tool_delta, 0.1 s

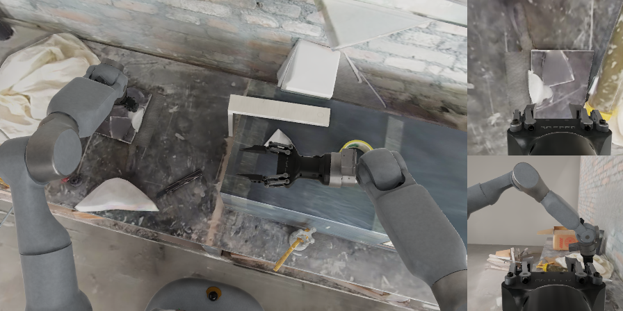R 19 878 259, -98 17 13, 13 1 99, 55. L -352 1224 549, -10 97 20, -94 -16 29, 58. Camera 1327, 0 95 30, 100 0 0

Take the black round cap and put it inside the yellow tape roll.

R500500500500500500501 L504499500501500499498
